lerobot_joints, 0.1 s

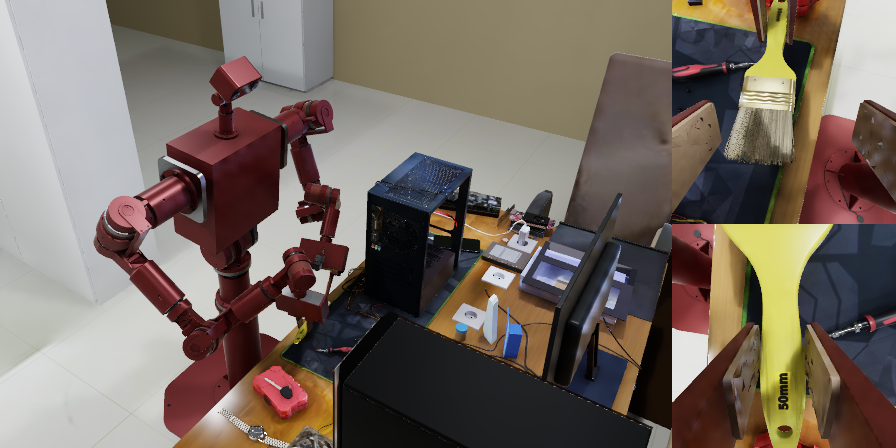R joints 149 -92 -126 -84 44 120 -47, 353 -91 84, -4 17 -98, 99 17 -1, 21. L joints 63 94 -36 -115 -25 85 7, 312 18 121, 19 -68 -71, -96 -28 0, 67. Base. Camera 1116 -1092 1292, -45 69 -56, 84 55 0
{"right_j1.pos": 148.9, "right_j2.pos": -91.9, "right_j3.pos": -126.3, "right_j4.pos": -84.1, "right_j5.pos": 44.0, "right_j6.pos": 120.1, "right_j7.pos": -47.1, "right_grip.pos": 28, "left_j1.pos": 63.3, "left_j2.pos": 94.0, "left_j3.pos": -36.1, "left_j4.pos": -115.0, "left_j5.pos": -25.4, "left_j6.pos": 85.1, "left_j7.pos": 7.0, "left_grip.pos": 91, "forward.pos": 0.0, "left.pos": 0.0, "turn_left.pos": 0.0}

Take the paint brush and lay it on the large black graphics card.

{"right_j1.pos": 149.2, "right_j2.pos": -92.1, "right_j3.pos": -127.4, "right_j4.pos": -84.7, "right_j5.pos": 45.5, "right_j6.pos": 120.6, "right_j7.pos": -49.9, "right_grip.pos": 0, "left_j1.pos": 63.3, "left_j2.pos": 94.0, "left_j3.pos": -36.1, "left_j4.pos": -115.0, "left_j5.pos": -25.4, "left_j6.pos": 85.1, "left_j7.pos": 7.0, "left_grip.pos": 92, "forward.pos": 0.0, "left.pos": 0.0, "turn_left.pos": 0.0}
